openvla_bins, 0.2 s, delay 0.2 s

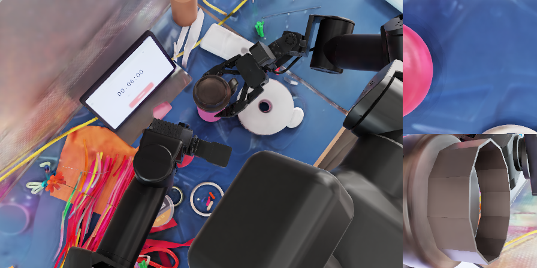R 15 -76 1145, -80 54 27, -52 -84 15, 75. L -59 46 1198, 0 17 99, -30 94 -16, 78. Camera 1214, 0 -17 -99

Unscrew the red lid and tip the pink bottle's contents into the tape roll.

128 128 130 128 128 128 137 128 129 132 128 128 128 150
